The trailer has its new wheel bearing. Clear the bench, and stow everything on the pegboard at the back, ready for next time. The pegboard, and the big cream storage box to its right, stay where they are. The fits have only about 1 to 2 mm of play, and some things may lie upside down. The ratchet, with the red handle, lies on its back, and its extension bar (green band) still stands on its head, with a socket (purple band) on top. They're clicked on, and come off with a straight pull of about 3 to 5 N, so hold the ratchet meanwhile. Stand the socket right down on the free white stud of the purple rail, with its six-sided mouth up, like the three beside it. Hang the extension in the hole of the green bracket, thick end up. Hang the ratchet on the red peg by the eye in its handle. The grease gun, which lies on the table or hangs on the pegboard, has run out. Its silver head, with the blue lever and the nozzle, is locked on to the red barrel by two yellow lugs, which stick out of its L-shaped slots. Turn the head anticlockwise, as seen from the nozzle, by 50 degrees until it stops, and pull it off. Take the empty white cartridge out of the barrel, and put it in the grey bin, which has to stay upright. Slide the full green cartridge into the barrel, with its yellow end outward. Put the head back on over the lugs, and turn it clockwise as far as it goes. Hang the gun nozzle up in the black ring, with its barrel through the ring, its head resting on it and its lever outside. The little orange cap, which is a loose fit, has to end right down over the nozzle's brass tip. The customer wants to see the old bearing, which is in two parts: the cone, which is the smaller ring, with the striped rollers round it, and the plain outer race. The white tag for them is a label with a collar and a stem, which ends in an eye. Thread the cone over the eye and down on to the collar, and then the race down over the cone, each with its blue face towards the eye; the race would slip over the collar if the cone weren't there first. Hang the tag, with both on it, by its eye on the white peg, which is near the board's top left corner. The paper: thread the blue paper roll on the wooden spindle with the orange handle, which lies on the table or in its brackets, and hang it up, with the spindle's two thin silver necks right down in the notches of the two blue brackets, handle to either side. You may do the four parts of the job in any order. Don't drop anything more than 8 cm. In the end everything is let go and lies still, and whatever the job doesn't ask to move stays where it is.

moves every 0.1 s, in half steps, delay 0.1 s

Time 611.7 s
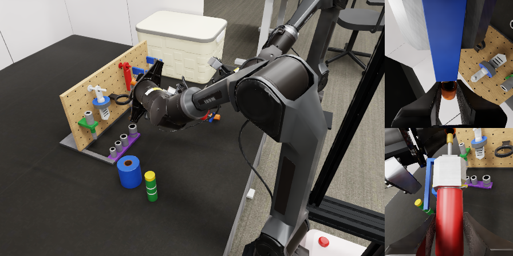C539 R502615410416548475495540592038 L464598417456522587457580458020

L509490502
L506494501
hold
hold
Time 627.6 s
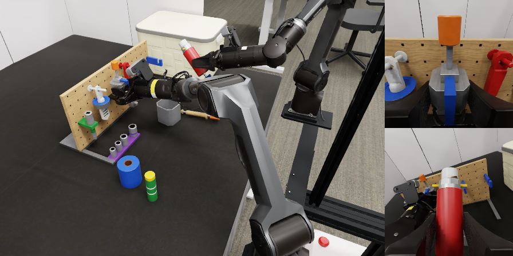C539 R504599450408526530538535586038 L443623446411519541542500591046

L504508499
R500504498 L504496501
R499502496 L507492502
L507492502
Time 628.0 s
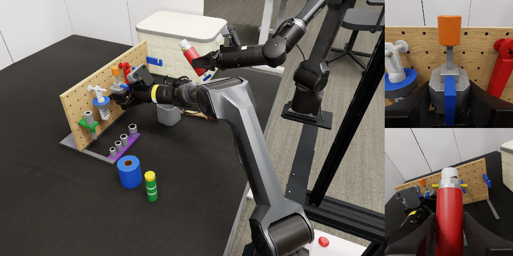C539 R504600450408526530538535586038 L443625446410518540541500591046

L507492502
L507492502
L505494503
L504496501
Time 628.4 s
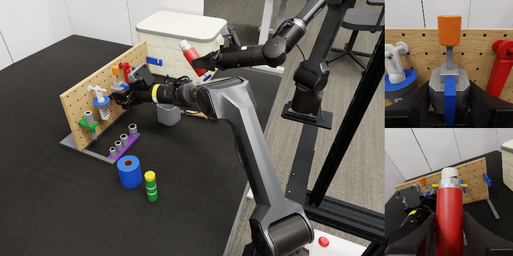C539 R504600450408527530538535586038 L443624447410517540541500591046

hold
hold
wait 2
R496492507507496502490 L500502500
R493486512516492504490 L500504500
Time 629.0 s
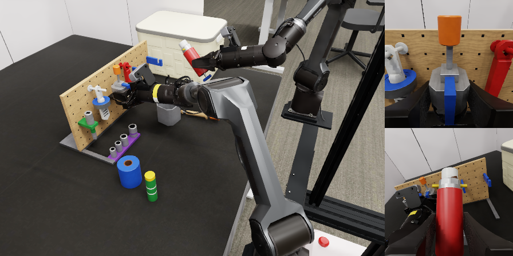C539 R504600451408527530538535586038 L444624447410517540541501591046

R490472525533484510490 L500506500
R490462535549478515490 L500512502501498498490
R501460537561474514490 L502514501
R511462534565470513490 L502512501
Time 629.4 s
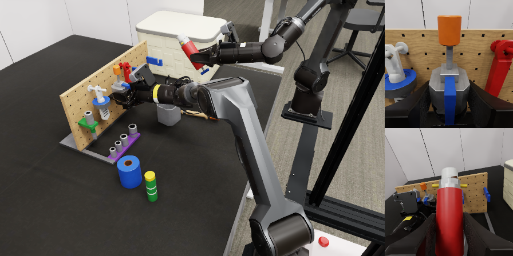C539 R502595457404515525527516595038 L444625447410517540541501591046

R525474527568468510490 L500508502501500498520
R536484520570468508490 L498504500502500500520
R545496507567470504490 L498504500502498500516
R549504500562472501490 L500506500
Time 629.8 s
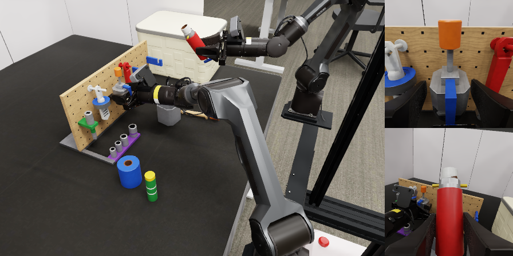C539 R508592462401503510509473596038 L444624447409515540540500592064

R546510493551476500490 L500510502
R541514490543478500490 L500512502
R528512489529484501490 L512510497
R520508489519490502490 L521508493
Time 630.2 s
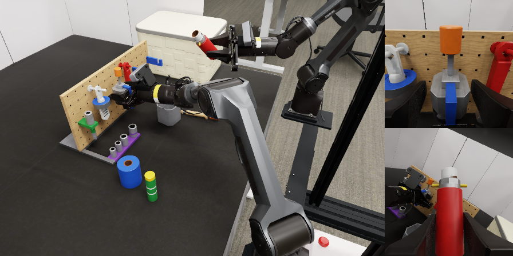C539 R515595460400504499497450587038 L444625447409516540540500592064

R511500493507494502490 L543504483
R506494499 L560492475500502498500
R502492500 L560466477503510495500
R502494500 L553444483506520490500
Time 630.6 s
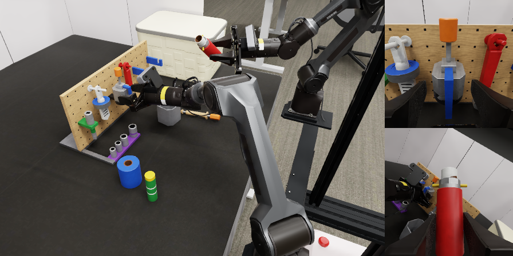C539 R515595460400504497495448585038 L452624444410518541541499591064

R502494500 L549416490510536481500
R502494500 L553400497510552473500
R502494500 L570402493508560465479
R502496500 L587410485505562460479
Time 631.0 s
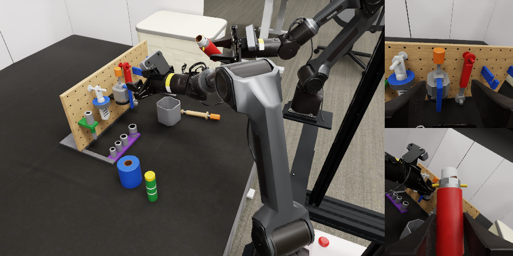C539 R516595460400503497496449586038 L463604443429526566564484575049

R500496500 L611424481502562456490
L625436482499562453500
L632440484496560450500
L634440486495560448500
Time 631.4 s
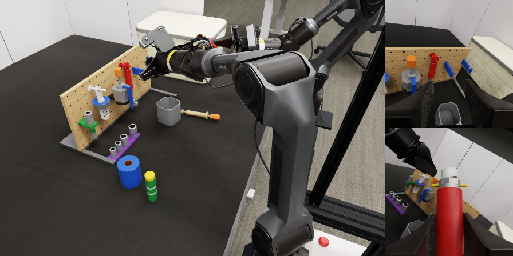C539 R516595460400502497496449586038 L481591441459537583578466553044

L628438491495556446500
L620432495495554448500
L598440497494546452500
L579450495493540456500
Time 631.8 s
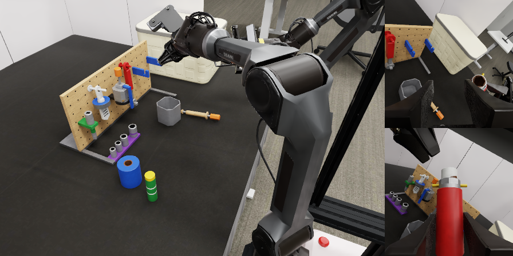C539 R516595460400502497496449586038 L500579441496544590578445530044

L550470496494528468500
L530490497492518477500
L514504499494510485500
L506508499496504491500
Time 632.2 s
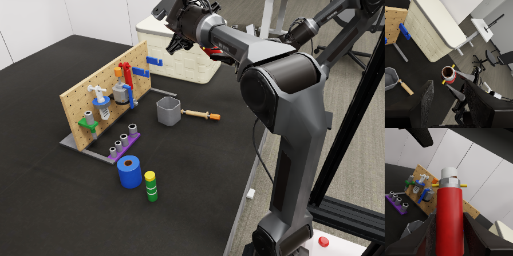C539 R516595460400502497496449586038 L506574440512546588573436523044

L502508500497502495500
L500508500497502495500
L500508500
L500508498
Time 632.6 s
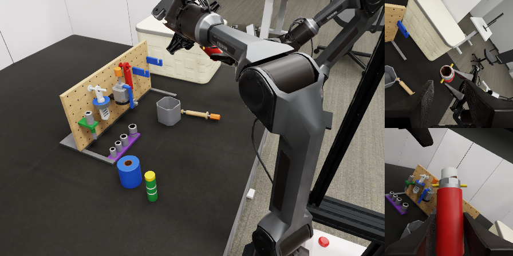C539 R516595460400502497496449586038 L507574440514546588573435523044

L500508498
hold
hold
hold
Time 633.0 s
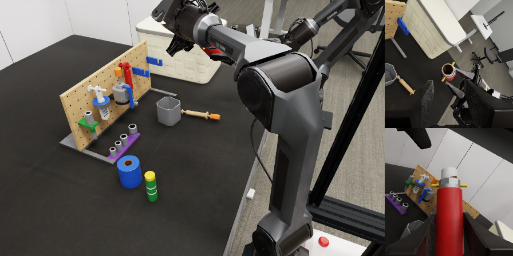C539 R516595460400502497496449586038 L506575440514547587572435523044

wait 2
L506502515502500501500
L511506528505502503500
L512518549
L512528565504502501500
L510528566504500499500
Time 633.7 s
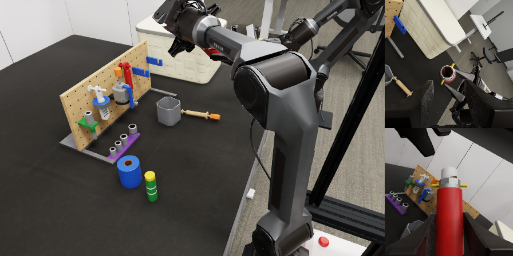C539 R516594460400502497496449586038 L508579447516546587571433522044

L508526560503498497500
L506516542
L505508528503498503500
L502500516
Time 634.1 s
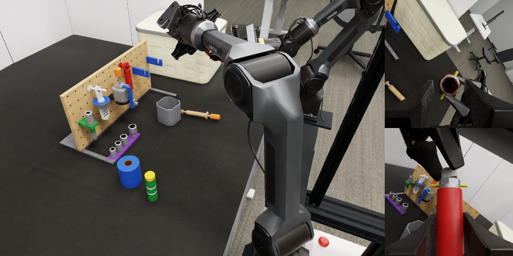C539 R516594460400502497496449586038 L509583453517546587570432522044

L500496510
L497496503502498501487
L494496499502498500487
L494496499500498500463
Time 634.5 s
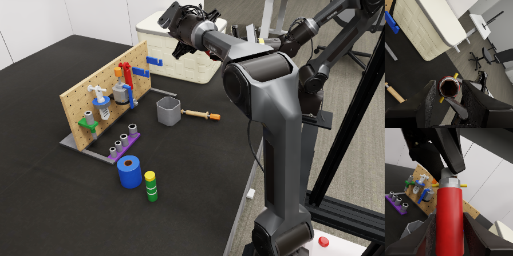C539 R516594460400502497496449586038 L509583454517545588570432522031

L498498500500498500468
L498498500500498502475
L498498500500500502475
L498500500500500502475
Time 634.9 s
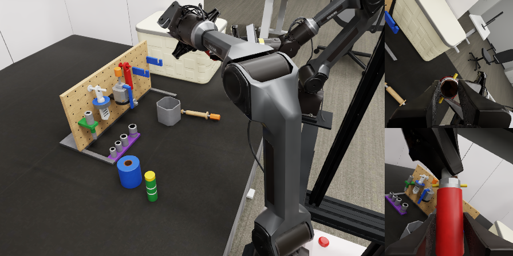C539 R515594460400502497496449586038 L509582454517545588570432521025

L493492496
L487484489
L476468479
L468458471
L460446464
L458440461
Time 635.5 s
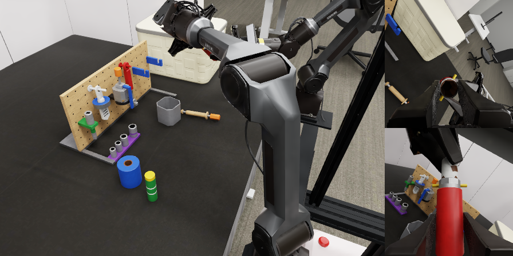C539 R515594460400502497496449586038 L505577450519545587569431521025

L457440459
L457442459501498506490
L465454467501498506490
L473464474
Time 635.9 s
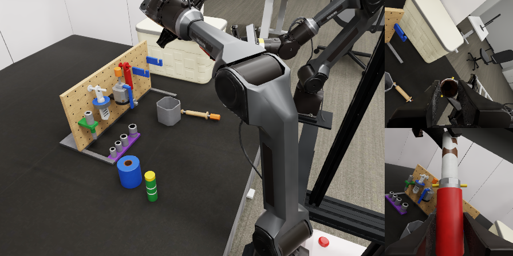C539 R515594460400502497496449586038 L499569445518545587569431521025

L465486492498494509490
L456502505493494514490
L437546520481494525490
L418586526471492534490
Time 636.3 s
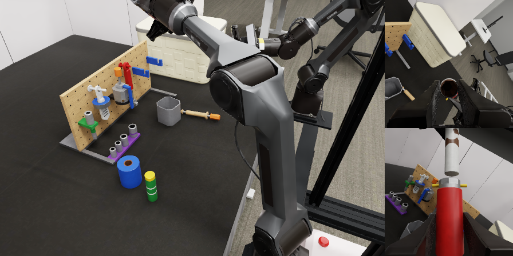C539 R515594460400502497496449586038 L490570446510550586575440526025

L424628527462496538490
L436652526454502540490
L466662529451506543490
L485660532449508545490
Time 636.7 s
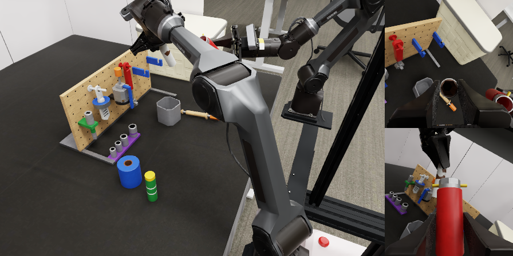C539 R515594460400502497496449586038 L479593449498569572584462538025

L504634540456506546490
L509606547464502546490
L510562543478498536490
L507530535491496529490
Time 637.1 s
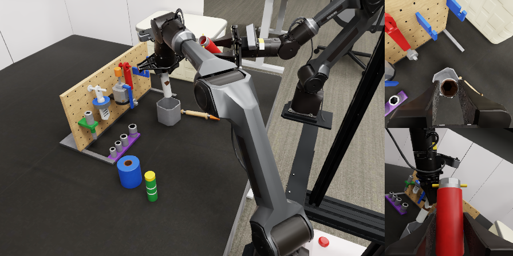C539 R515594460400502497496449586038 L481615455484583553591492540025

L501504522500498516490
L497492513502498510490
L496488509504500507490
L495490505503500505490
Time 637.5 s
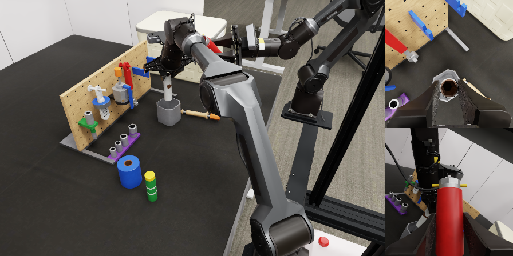C539 R515594460400502497496449586038 L482617457479583551591498541025

L497492505
L497492505
L499492504
L501494504
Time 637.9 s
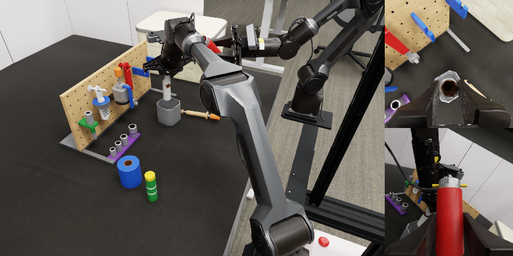C539 R515594460400502497496449586038 L481617457478583552591499541025

L500494502
L502496501
L504498501
L504498501
L502498500
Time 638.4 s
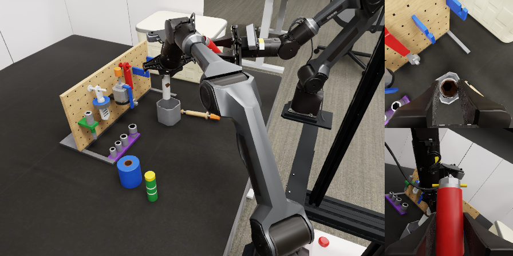C539 R515594460400502497496449586038 L481616458477582552591499541025

hold
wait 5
L500510500
L502518500
L504542499
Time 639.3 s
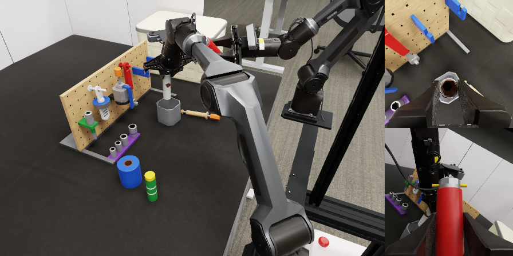C539 R515594460400502497496449586038 L482617457477582552591499541025

L504562501
L503576503
L503580505
L501568506
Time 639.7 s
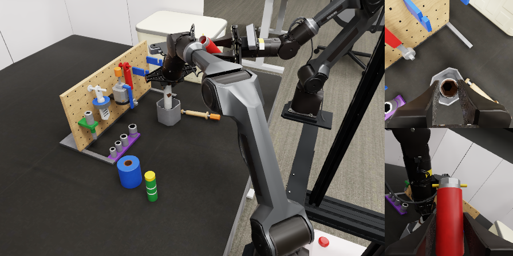C539 R515594460400502497496449586038 L482629457477583552591499541025

L501558506
L501544504
L501538504
L502526501500500498517
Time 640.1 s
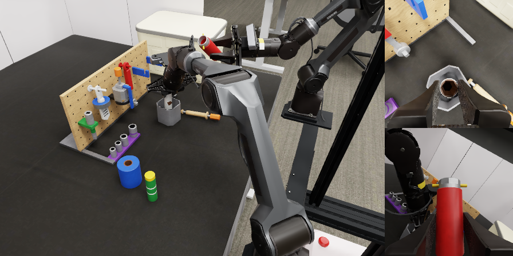C539 R515594460400502497496449586038 L482635457477582553591499541026

L502520501498500499517
L502516501498500499514
L502514500
L502514501
